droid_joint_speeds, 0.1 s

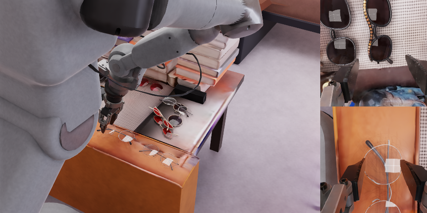R joints 6 79 -94 90 65 -38 1, 270 107 41, -2 26 -96, 100 7 0, 47. L joints 15 -35 43 -81 7 26 64, 436 350 92, 0 1 -100, -100 -7 0, 59. Camera -392 -536 864, 65 43 -63, 55 -83 1

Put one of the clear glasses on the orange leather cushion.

[0.03, 0.15, -0.24, -0.16, 0.20, 0.25, 0.06, 0.64, 0.00, 0.00, 0.00, 0.00, 0.00, 0.00, 0.00, 0.40]
